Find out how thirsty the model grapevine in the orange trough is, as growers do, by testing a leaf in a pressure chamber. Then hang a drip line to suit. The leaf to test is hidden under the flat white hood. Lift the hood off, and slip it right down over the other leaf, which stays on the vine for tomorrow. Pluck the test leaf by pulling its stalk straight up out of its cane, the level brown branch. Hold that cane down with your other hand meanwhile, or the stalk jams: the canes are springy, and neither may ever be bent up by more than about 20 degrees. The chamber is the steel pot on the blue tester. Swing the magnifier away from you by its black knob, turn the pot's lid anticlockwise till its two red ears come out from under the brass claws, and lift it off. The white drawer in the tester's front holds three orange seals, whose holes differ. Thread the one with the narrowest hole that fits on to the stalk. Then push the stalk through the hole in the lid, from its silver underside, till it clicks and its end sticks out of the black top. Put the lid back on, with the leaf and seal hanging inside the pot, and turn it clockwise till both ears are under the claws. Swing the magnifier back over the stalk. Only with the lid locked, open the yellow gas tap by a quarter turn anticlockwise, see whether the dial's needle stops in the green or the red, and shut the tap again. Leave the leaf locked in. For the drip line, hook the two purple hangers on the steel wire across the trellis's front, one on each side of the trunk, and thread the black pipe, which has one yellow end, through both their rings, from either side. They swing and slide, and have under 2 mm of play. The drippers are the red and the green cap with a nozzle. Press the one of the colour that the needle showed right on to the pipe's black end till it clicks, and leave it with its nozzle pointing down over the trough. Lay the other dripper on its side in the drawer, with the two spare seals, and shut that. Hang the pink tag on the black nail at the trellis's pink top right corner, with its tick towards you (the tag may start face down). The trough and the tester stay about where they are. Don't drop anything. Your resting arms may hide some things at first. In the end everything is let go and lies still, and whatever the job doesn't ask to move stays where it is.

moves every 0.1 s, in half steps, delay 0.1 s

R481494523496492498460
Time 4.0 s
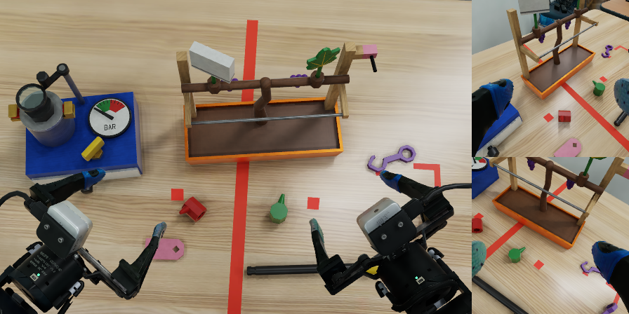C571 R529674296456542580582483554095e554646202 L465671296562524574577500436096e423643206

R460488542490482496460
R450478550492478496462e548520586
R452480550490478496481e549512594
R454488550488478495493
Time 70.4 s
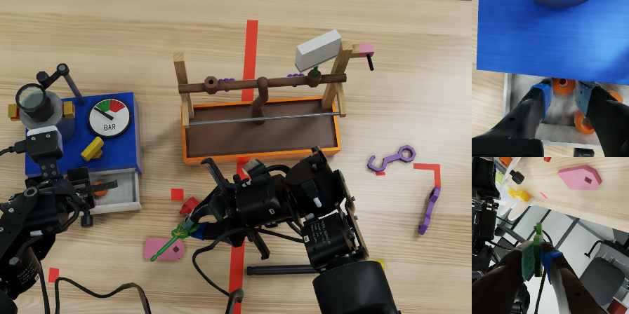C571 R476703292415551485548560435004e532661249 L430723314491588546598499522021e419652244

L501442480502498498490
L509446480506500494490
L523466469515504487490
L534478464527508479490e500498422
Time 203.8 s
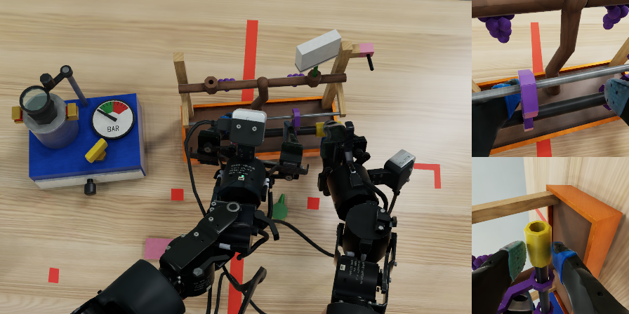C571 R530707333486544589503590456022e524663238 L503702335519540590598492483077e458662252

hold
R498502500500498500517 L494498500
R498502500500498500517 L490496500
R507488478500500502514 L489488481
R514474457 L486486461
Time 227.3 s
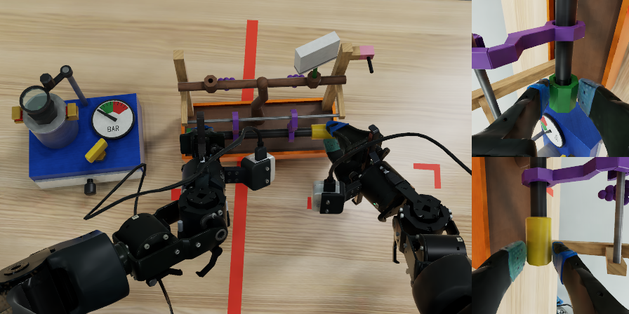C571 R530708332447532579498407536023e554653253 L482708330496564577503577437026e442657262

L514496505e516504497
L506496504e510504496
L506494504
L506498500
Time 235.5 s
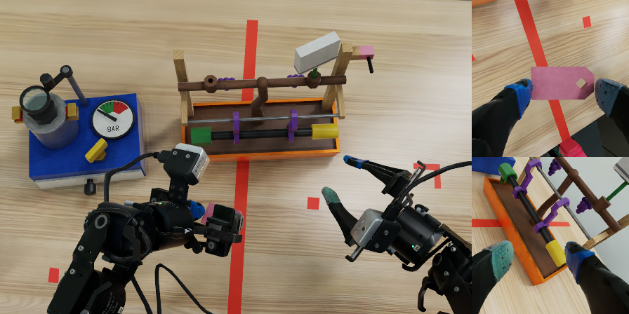C571 R528694310428514568550442565046e567648235 L492700296555579527582454466060e441663234

R485480473490500535500 L553462517493522474490
R485480473490500535500 L553464517493524474490e505496558
R489480475490502535500 L553462517493524472490e501492562
R489480475490500533500 L551468514495522476490
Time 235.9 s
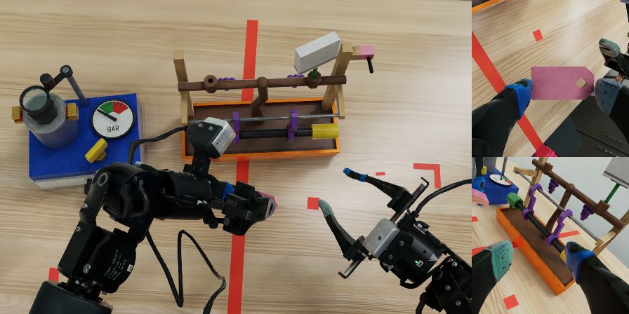C571 R527690304427503568562461568046e567648232 L504692299575565512563435457060e444663244

R489484479491500528500 L545476510495518482490
R491486482493500524500 L540478506495516484490
R491488486495502518500 L532482504495512488490e496488538
R494490490497502514500 L524488505496508490490e488488535
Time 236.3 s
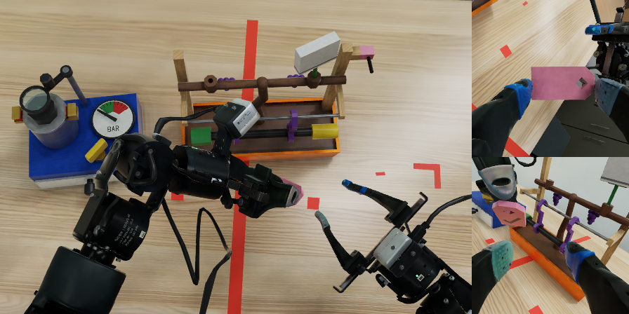C571 R525687300427494568567477570046e566649229 L513686301584554500548426453060e447661253

R494492492497500512500 L518494505498508494490
R496492494499500512500 L512496503498506496490
R496492494498500510500 L512494501500506496490
R496496496498502508500 L516492499500506494490
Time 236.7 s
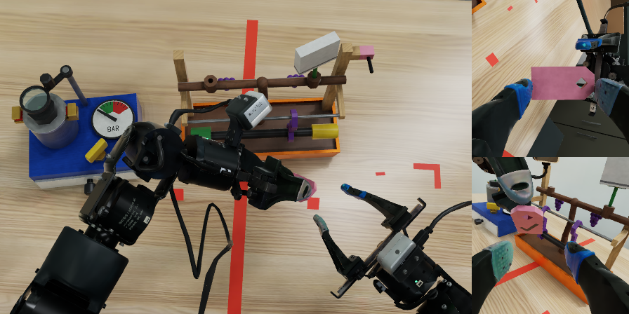C571 R525686298428490568569483571046e566649228 L516685302586550495542423452060e446660258

R496496496498500508500 L516492501498504494490
R496494496498500510500 L514494501498504496490e497492518
R498494496498502508500 L510494500500504498490e495492516
R498498498
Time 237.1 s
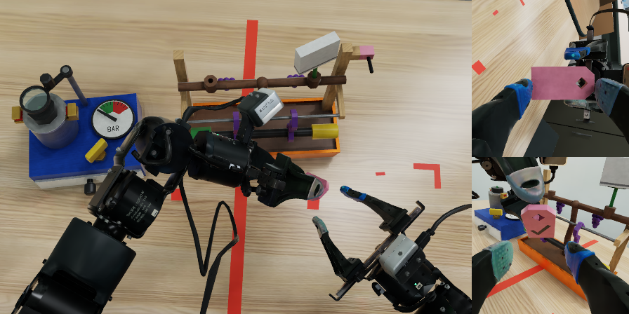C571 R524685298428488569570488571046e566649228 L520682302588546491537420452060e448659260

R496498500 L496504502
L498502502
hold
hold
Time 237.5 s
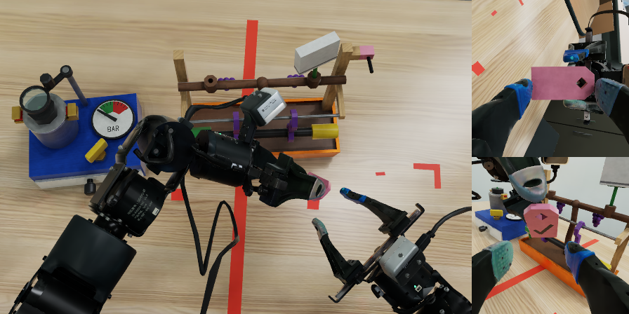C571 R524685297429487569570489570046e566649227 L520682302588546491537421452060e448659260

hold
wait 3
R492496510
R487494519
R485494521
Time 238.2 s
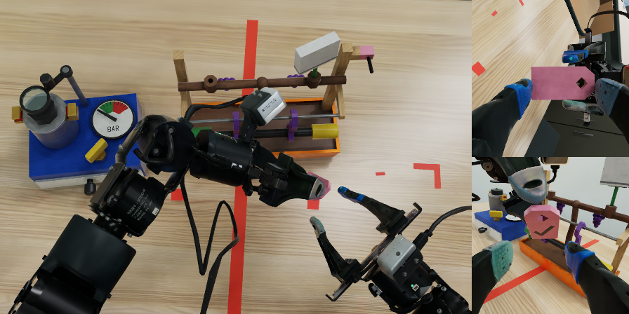C571 R523685298429487569570489570046e565649227 L520682302588546491537421451060e447658260

R489492519
R492494510
R492498508
R490500510
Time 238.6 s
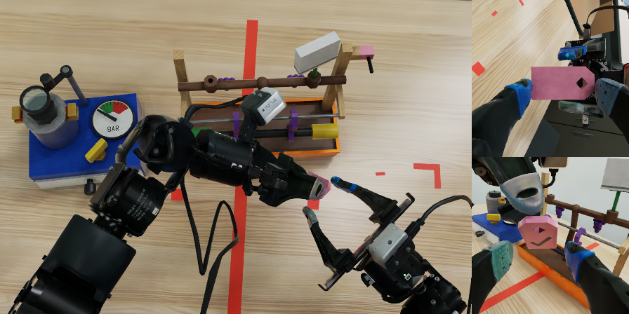C571 R521684301429487569571489570046e564650229 L520682302588546491537421451060e447658260

R489498511
R488500509
R490500506
R494500504502500500460
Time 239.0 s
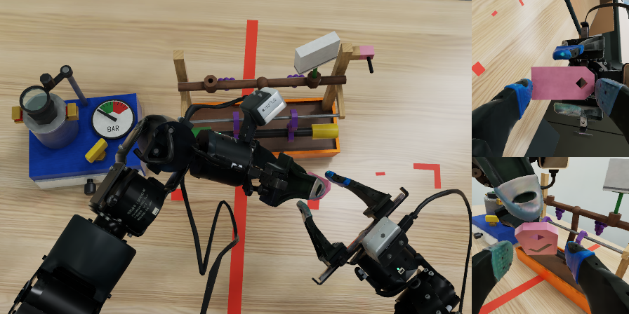C571 R519683303429487569571490570046e564651229 L520682302588546491537421451060e447658260

R498500502500500498460
R498502500500498498469
R498502498500498498470
R500502500500500498470
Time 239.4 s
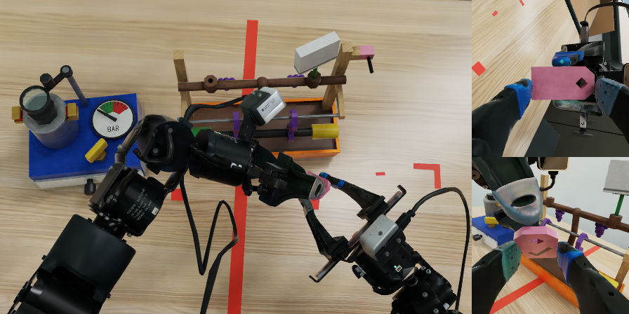C571 R519683303429486570571490570031e563651230 L520682302588546491537421451060e447658261

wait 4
L500500500500500500515
L500500500500500500515
L500502500500500500512
hold
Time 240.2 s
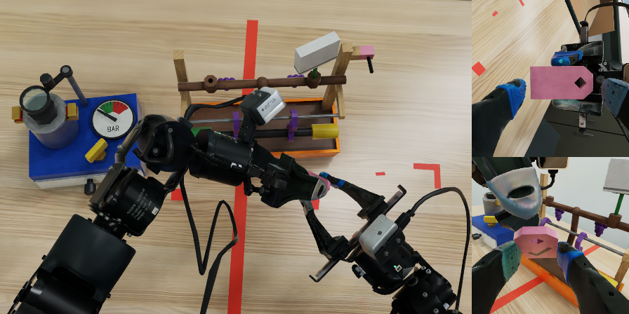C571 R519683303430487570571489570031e563651230 L520682302588546491537421451073e447658261

hold
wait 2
L474490499
L448480501500498502500
R513498511488508497490 L430488507510490510500
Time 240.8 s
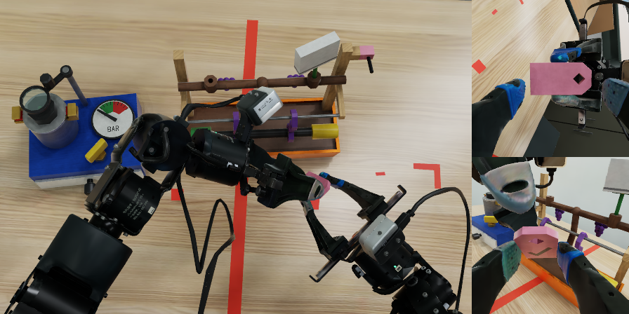C571 R519683303430487570571489570031e564651229 L517681302588547491537421451073e445658260

R525498525476518493490 L428502504517484515500
R529492529474524493490 L428510498521482519500
R523492525476522491490 L428512498523482521500
R513492513486512497490 L458506496515490511500
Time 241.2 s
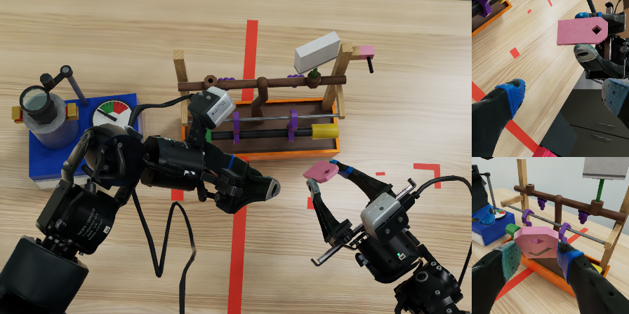C571 R522683309439502579579496561031e566648227 L502682303582557507551432447073e435658253

R515492517486514497490 L458506498515488511500
R521498525476520493490 L440510501521482517500
R515492517486512497490 L454508496513488513500
R515490517488512497490 L456506496513490513500
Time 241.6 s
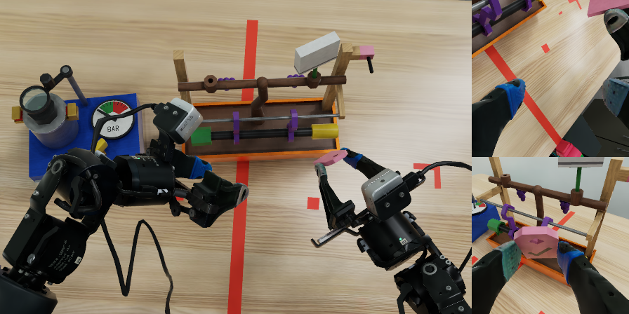C571 R525682313448515584585500553031e568646225 L492684303574563521563445445073e428657246

R523496525478520493490 L440508501521484517500
R517488519488514495490 L454510496513488513500
R513488519486512497490 L458510494513488513500
R521496525476520493490 L440510501521482517500
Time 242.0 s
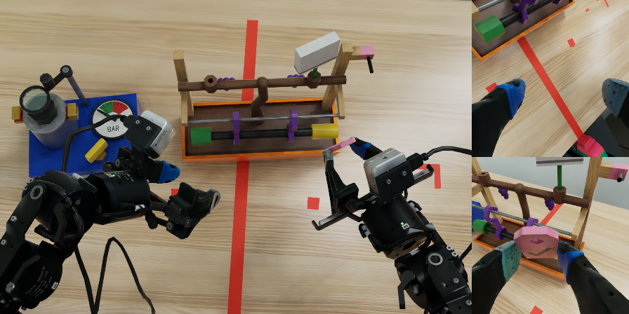C571 R529682316457528586590503544031e569645225 L482686304565567535572457446073e422655239

R515488521488514497490 L456510494513490511500
R511486521488512499490 L456508496513490513500
R519496525478520495490 L438508503521482519500
R511486521488514497490 L456510494513488513500
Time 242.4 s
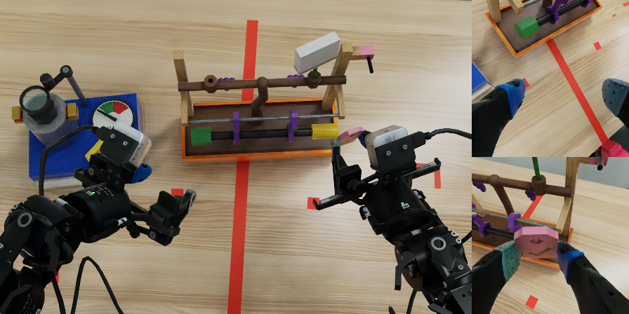C571 R532682320469542585595504532031e569645227 L472688305554568550582472449073e419652232

R509488522488512497490 L458510494513490511500
R515498525476518495490 L438508501521484517500
R509490520486512499490 L456510494511488513500
R505490518490510498490 L462510494509490512500
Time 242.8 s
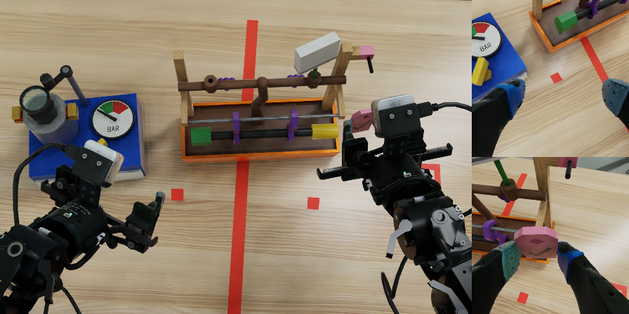C571 R536680325481553582598503521031e568647233 L461690304542567562588487455073e417649224

R513502515482514497490 L454506500515488513500
R513496521486514497490 L452512496513488513500
R509500512492508496490 L472508495506492508500
R507502514488508497490 L488506497
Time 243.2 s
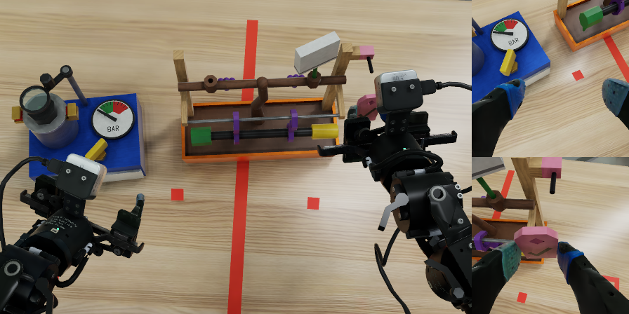C571 R538679328489561578599502513031e567647238 L454691304532563570592497461073e416646220

R511504517484512497490 L496500500
R511496523488512497490
R507502512492506498490
R500504510
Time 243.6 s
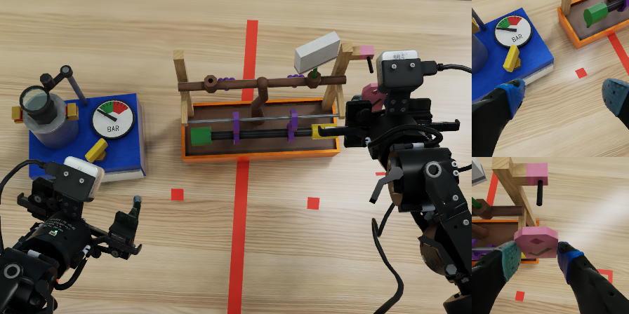C571 R540679332495568573600501506031e566648244 L453692304531564571592498462073e416646219

R500508510
R499508512496502500490
R499508512
R499508512
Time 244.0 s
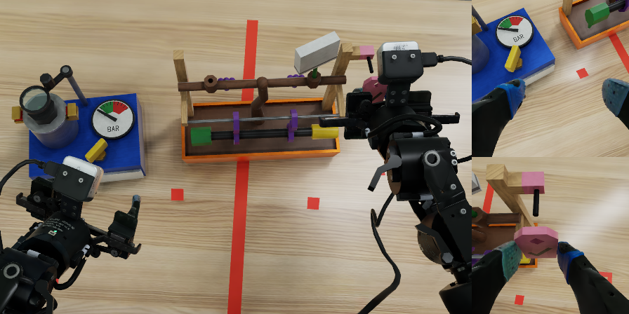C571 R541679334496569572600501504031e565648246 L453692304530564571592498462073e416646219

R500508508
R498506504
R498504500
R498504500
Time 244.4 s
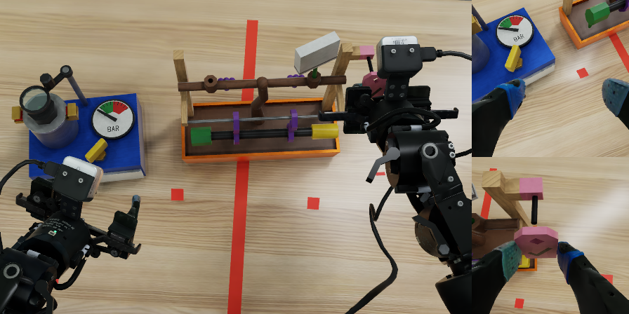C571 R541679336497569572600501504031e564648248 L453692304530564571592498462073e416646219

R498504498
R498504498
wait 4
R498504508
R497504516500500498490
R499500518
R501500516
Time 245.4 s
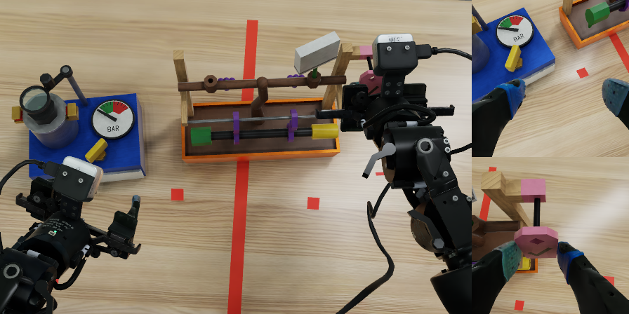C571 R540681337497570571600500504031e563648249 L453692304530564571592498462073e416646219

R501502516
R501502516
R501500512
R501500512
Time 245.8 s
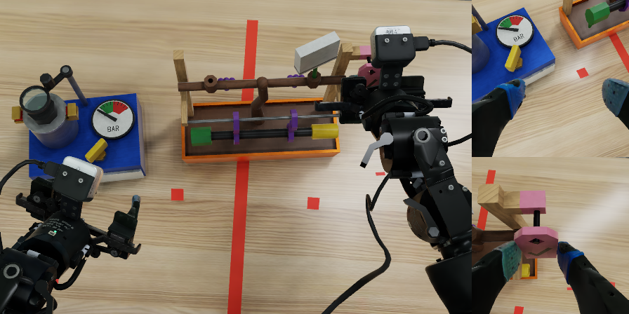C571 R540681340497570571600500504031e561648252 L453692304530564571592498462073e416646219

R501502514
R501504514
R500502508
hold
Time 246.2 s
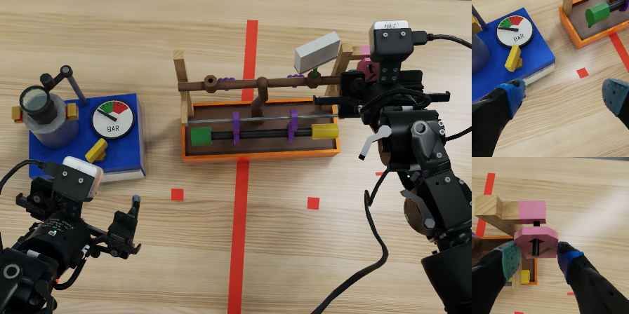C571 R540682342497570572600500504031e560648253 L453692304530564571592498462073e416646219

hold
hold
R500500502500500500516
R500500500500500500516
R500498500500500500513
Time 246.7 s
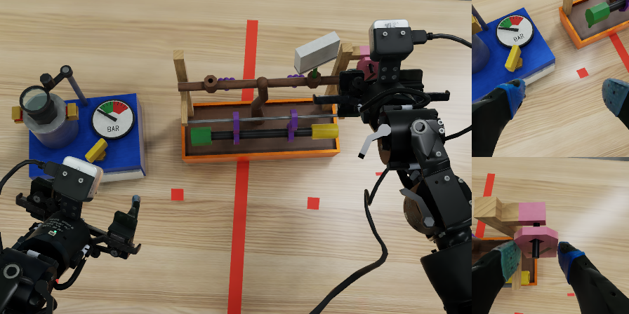C571 R540682342497570572600500504039e560648254 L453692304530564571592498462073e416646219

hold
hold
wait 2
R505484480
R510468461498502500500
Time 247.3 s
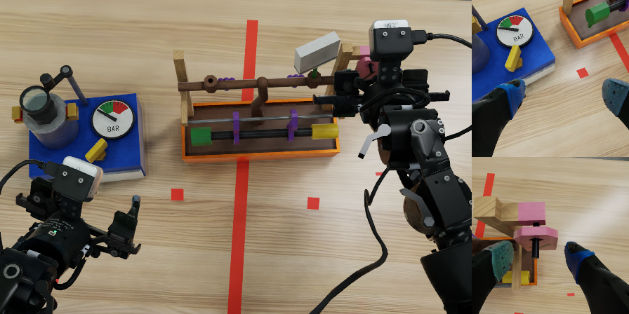C571 R539681342497570572600500505046e561648253 L453692304530564571592498462073e416646219

R507480442500498500500
R499494430504494502500
R495506448
R496512452502494502500
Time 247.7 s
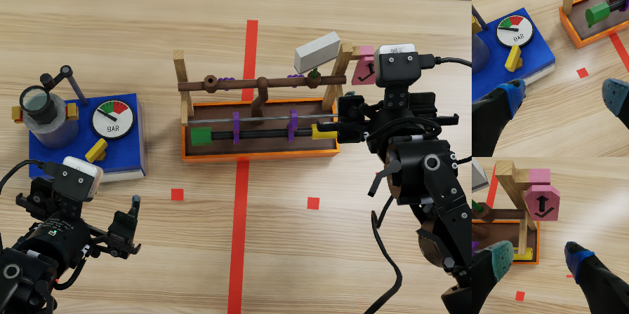C571 R540679331495570572600500507046e566647244 L453692304530564571592498462073e416646219

R495518444504492502500
R497530432500492500500
R496520454500494500500
R496512464500494502500
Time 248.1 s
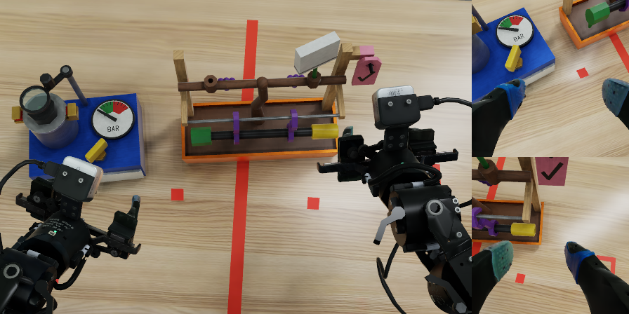C571 R539683321492568573599500512046e569646234 L453692304530564571592498462073e416646219

R496510466502494502500
R498514464
R499512470500496500500
R501506478
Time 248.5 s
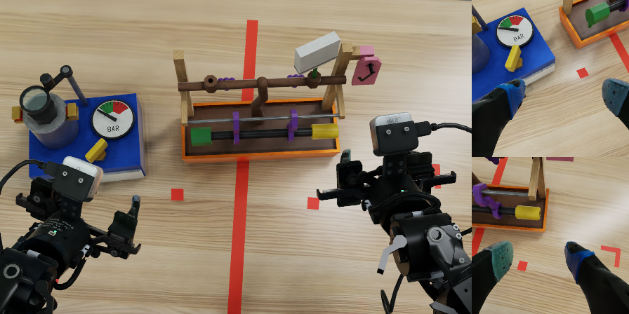C571 R538685314489567573599500515046e571644229 L453692304530564571592498462073e416646219

R501506482
R499504484500498502500
R499504486
R499504486500498500500
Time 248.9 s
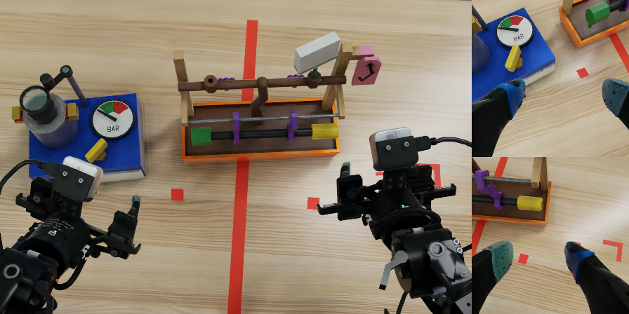C571 R538686311488567574599500516046e571642226 L453692304530564571592498462073e416646219

R499504486
R502502492
hold
hold
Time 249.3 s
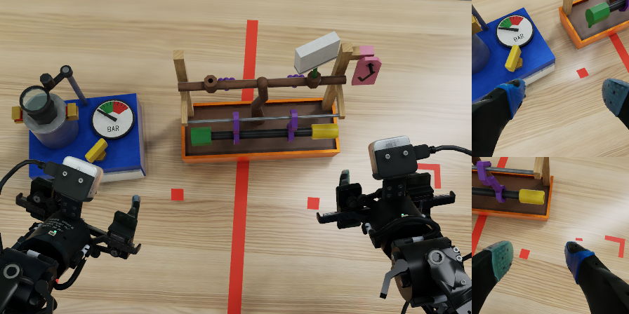C571 R538687309487567573599501517046e572642224 L453692304530564571592498462073e416646219

hold
hold
hold
hold
hold
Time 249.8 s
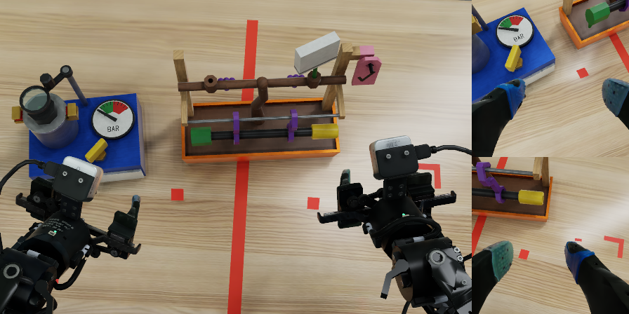C571 R538687309487567573599500517046e572642224 L453692304530564571592498462073e416646219

hold
hold
hold
hold
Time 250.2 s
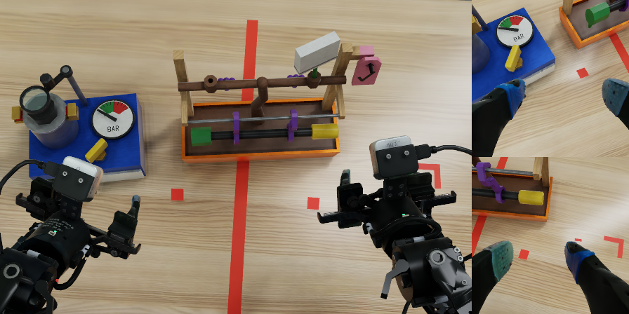C571 R538687309487567573599500517046e572642224 L453692304530564571592498462073e416646219

hold
hold
hold
hold
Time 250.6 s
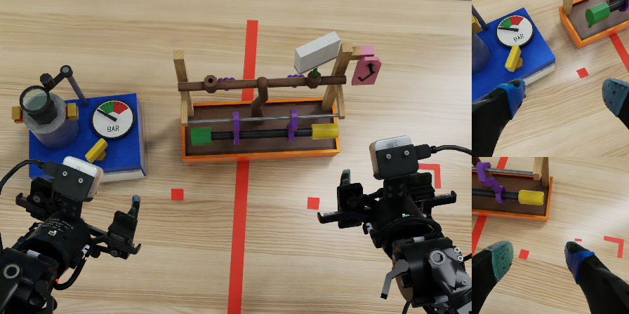C571 R538687309487567573599500517046e572642224 L453692304530564571592498462073e416646219

done
